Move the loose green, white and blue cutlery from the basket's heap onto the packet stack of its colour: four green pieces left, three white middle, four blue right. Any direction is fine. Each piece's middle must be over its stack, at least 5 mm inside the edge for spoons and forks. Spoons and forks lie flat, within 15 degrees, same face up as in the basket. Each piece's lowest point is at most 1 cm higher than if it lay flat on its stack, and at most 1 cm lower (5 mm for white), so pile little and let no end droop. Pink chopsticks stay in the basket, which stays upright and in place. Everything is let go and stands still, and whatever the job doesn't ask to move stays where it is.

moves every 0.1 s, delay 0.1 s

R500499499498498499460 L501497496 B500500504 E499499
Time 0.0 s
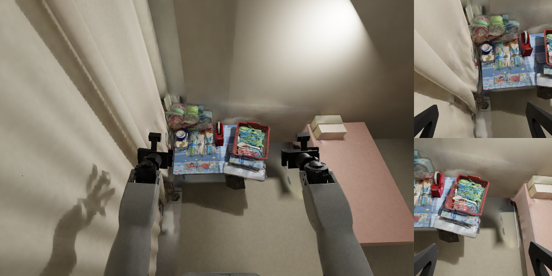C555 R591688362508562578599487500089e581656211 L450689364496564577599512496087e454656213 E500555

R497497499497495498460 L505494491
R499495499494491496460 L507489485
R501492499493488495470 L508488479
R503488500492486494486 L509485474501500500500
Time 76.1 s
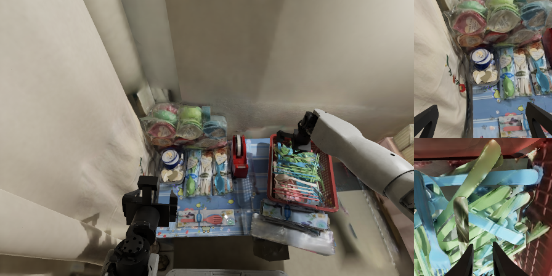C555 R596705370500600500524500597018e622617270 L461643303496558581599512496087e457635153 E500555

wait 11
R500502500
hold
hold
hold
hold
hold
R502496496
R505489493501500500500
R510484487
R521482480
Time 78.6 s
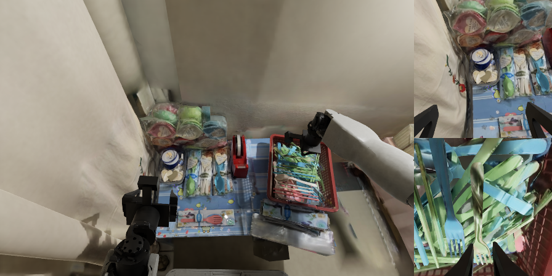C555 R602700364500600501524499597018e631615264 L461643303496558581599512496087e457635153 E500555

R497511498
R499510500
R501509500
R501509499
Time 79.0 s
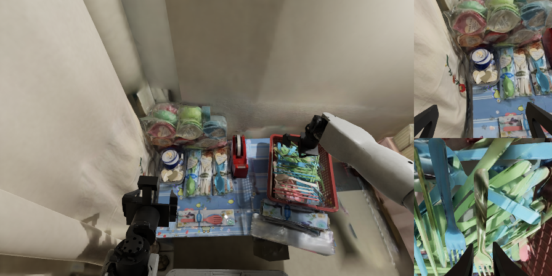C555 R601703364500600501524500597018e629616264 L461643303496558581599512496087e457635153 E500555

R500508499
R500506499
R500504499
R500503499
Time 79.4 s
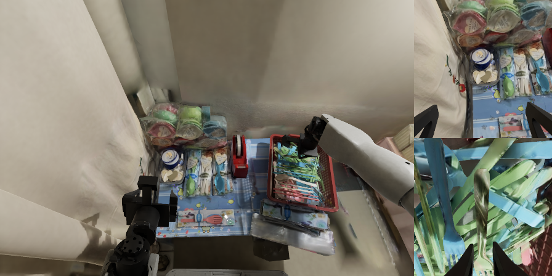C555 R601705364500600500524500597018e628616264 L461643303496558581599512496087e457635153 E500555

R500503499
R500503499
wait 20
R500503500
R500505501
R500507501
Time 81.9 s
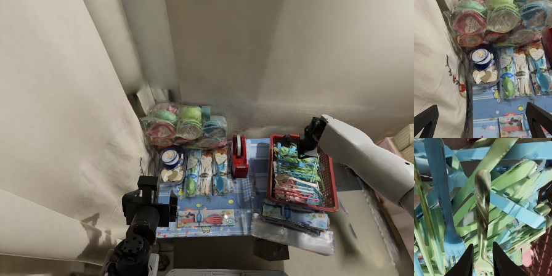C555 R601705364500600501524499597018e628617264 L461643303496558581599512496087e457635153 E500555

R500508500
R500507500
R501507499
R501507499
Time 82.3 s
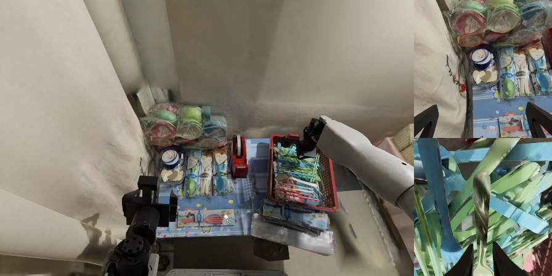C555 R601707364500600501524499597018e627617264 L461643303496558581599512496087e457635153 E500555

R500506499
R500505500
R500504500
R501503500500500500481
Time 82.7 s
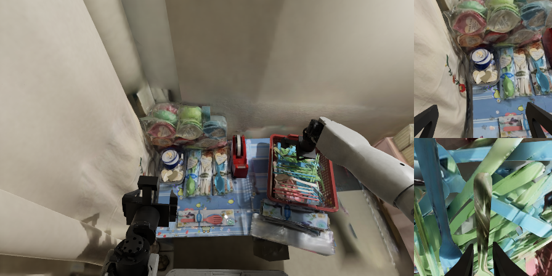C555 R601709364500600500524500597018e626618265 L461643303496558581599512496087e457635153 E500555

R500503500500500500481
R501503501500500500491
R501503500500500500491
R501503500500500500491
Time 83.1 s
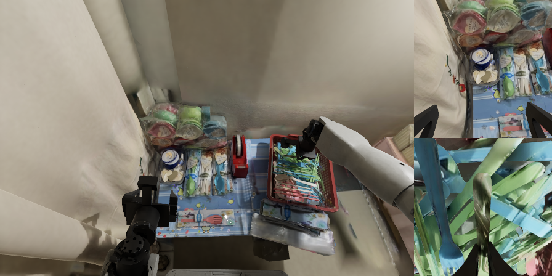C555 R601709364500600500524500597009e626618265 L461643303496558581599512496087e457635153 E500555

R501503500
R500503499
R500503499
R501503499
R501503499
R500502500
R500503499
R500502499
R500502499
R500503499
R500503499
R500502500
R500502499
R500502500
R500502500
R500502500
R500502500
R500502499
R500502500
R500502500
R500502500
R500502499
R500494500
R500485500
R500471499
R500458502500499500491
R492452502501494499491
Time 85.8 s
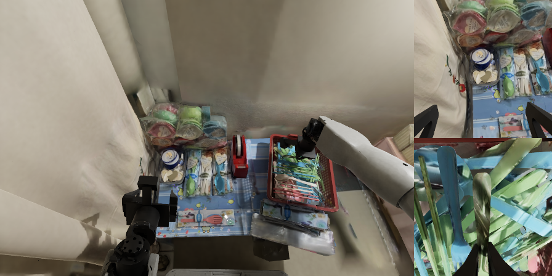C555 R598704362499600499523501597009e629616264 L461643303496558581599512496087e457635153 E500555

R480448503502490499491
R467461503502486500491
R463478501501484501491
R467490499500486501491
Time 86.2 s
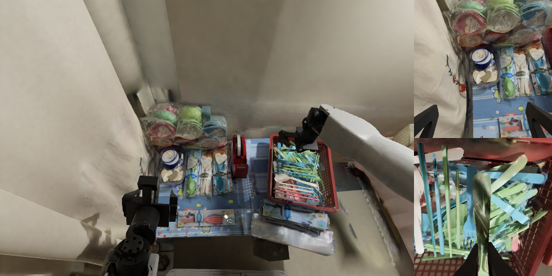C555 R592689362501600501509499600009e634611265 L461643303496558581599512496087e457635153 E500555

R467495496500487500491
R464495497500485500491
R467495498500487501491
R465492501501487501491
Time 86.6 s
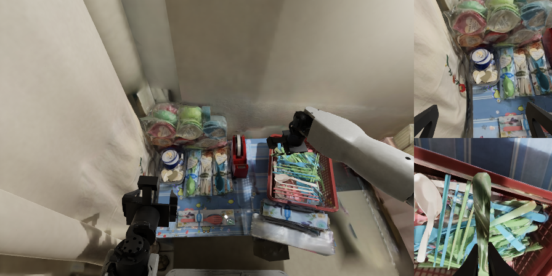C555 R579690359501600499489501599009e631612267 L461643303496558581599512496087e457635153 E500555

R464492501501485501491
R468493500501487501491
R466494499501487501491
R464495498500485500491
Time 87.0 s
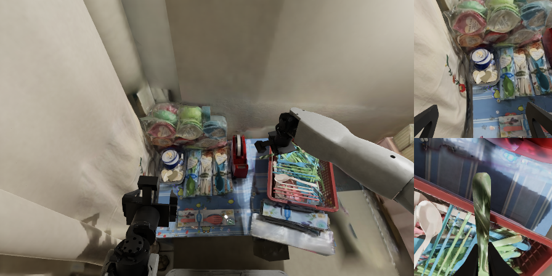C555 R567689358500600500472500596009e626613270 L461643303496558581599512496087e457635153 E500555

R468494499500487500491
R465493500501487501491
R464494499501485500491
R469494500501487500491
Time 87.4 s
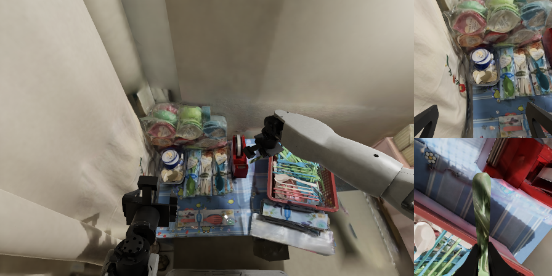C555 R554689356500600500454500589009e621614274 L461643303496558581599512496087e457635153 E500555

R466493499500487500491
R464494499500485500491
R468493501501487500491
R466493500501487501491
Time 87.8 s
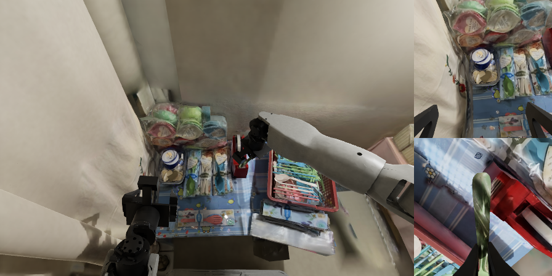C555 R541689354500600499437500578009e615615278 L461643303496558581599512496087e457635153 E500555

R466495499501486500491
R470496500501488500491
R468495500501487500491
R464494499500485500491
